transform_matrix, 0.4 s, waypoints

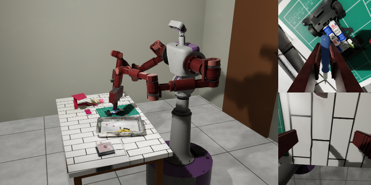R 416 -397 98, 17 0 -98, 0 -100 0, 92. L 504 -82 62, 8 -9 -99, -62 -78 2, 12. Camera 956 1676 847, -32 -88 -34, -94 34 0
right matrix: 0.985 0.002 0.175 0.416 0.001 -1.000 0.003 -0.397 0.175 -0.003 -0.985 0.098; gripper: 0.092
left matrix: 0.777 -0.624 0.083 0.504 -0.618 -0.781 -0.092 -0.082 0.122 0.020 -0.992 0.062; gripper: 0.012

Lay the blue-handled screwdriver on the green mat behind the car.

right matrix: 0.985 0.001 0.175 0.416 0.001 -1.000 0.003 -0.397 0.175 -0.003 -0.985 0.098
left matrix: 0.503 -0.864 0.024 0.384 -0.854 -0.501 -0.144 -0.161 0.136 0.052 -0.989 0.053; gripper: 0.006
